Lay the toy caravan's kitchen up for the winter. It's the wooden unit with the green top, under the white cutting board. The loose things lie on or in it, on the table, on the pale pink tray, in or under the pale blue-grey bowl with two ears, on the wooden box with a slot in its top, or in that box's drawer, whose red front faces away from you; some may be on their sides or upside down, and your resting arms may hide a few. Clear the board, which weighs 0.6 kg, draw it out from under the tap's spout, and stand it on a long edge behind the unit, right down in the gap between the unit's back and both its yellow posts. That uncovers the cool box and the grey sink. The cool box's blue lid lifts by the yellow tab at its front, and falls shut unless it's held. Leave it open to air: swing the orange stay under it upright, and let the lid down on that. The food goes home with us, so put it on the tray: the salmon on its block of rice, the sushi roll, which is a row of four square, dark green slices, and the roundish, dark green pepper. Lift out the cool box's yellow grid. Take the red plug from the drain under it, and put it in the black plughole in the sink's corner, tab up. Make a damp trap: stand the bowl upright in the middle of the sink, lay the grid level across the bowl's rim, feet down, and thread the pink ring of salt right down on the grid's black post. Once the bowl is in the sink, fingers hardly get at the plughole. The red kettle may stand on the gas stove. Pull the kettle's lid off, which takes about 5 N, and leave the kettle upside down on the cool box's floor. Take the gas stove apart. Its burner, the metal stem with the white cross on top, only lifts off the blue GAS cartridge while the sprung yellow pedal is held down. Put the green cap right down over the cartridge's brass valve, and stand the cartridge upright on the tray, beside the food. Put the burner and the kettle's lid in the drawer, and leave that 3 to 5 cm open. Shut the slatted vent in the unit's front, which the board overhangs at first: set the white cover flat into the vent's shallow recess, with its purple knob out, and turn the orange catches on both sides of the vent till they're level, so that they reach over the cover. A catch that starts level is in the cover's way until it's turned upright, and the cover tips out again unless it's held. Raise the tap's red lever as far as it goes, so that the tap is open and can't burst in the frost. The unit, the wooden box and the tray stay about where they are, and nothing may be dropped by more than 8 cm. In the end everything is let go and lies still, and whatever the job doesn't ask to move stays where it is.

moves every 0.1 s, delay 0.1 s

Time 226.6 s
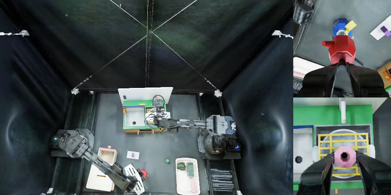C565 R522771348499581558600499503033 L498768249531593518553499415013

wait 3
R500505499
R500509499
R500512500
R500514500
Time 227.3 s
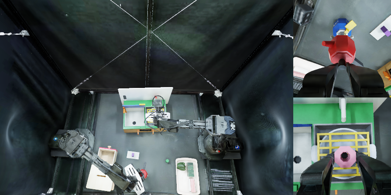C565 R522773348499582558600499504033 L498768249531593518553499415013

R500511500
R500510500
R500506500
R500503500
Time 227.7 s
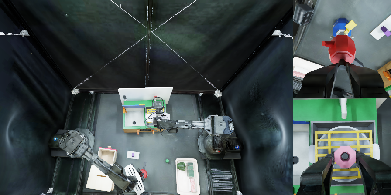C565 R522777348499582558600499504033 L498768249531593518553499415013

R501501500500500500516
R500499500500500500516
R500499500500500500513
hold
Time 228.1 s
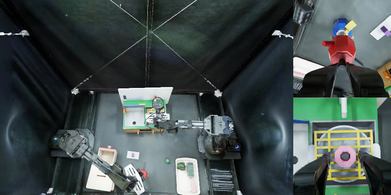C565 R522778348499582558600499504047 L498768249531593518553499415013

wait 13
R500493498 L500491500
R500488496 L500481500
R499474492 L500471505496494497490
R498461487500498502500 L502462510492488493490
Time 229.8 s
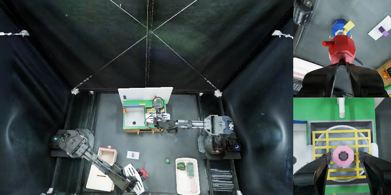C565 R523776348501582558600497502048 L497765250529594519555500416013

R496462478497486508500 L503463520486479488490
R496469473495476513500 L503469527482474485490
R497480472495469518500 L501477530481471484490
R498488472496467519500 L500482531481471484490
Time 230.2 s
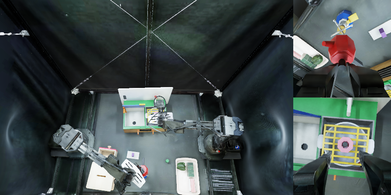C565 R522764340478583551596510526048 L498756258539591512575476439013

R499491472498467521505 L499483530481471484490
R500493474500469522505 L500483530481471484490
R500492473504470524505 L500484530482471484490
R500492472506472524500 L501484531482471484490
